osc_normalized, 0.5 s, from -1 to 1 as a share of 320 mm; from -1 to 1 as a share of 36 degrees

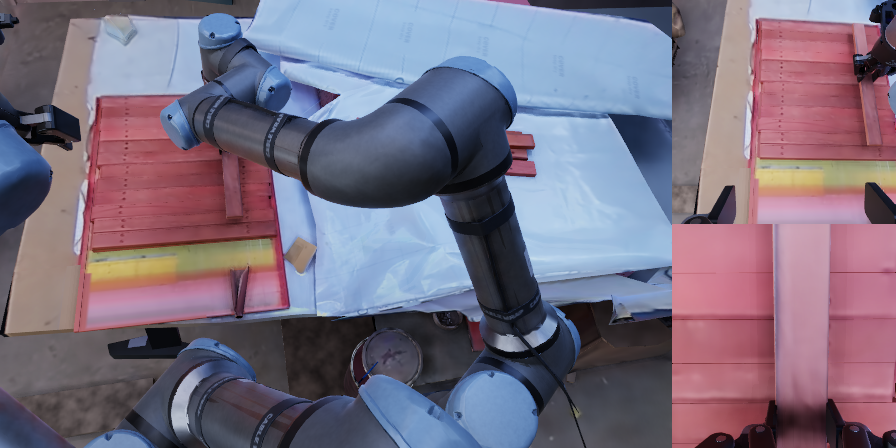R 668 90 65, 1 5 -100, 1 -100 -5, 35. L 374 312 428, 47 -2 -88, 2 -100 3, 87. Camera -73 47 908, 51 -17 -84, -17 -98 9

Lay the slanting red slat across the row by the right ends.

[-0.001, 0.000, -0.025, 0.004, 0.005, 0.001, -0.28, 0.000, 0.000, 0.000, 0.000, 0.000, 0.000, -0.99]
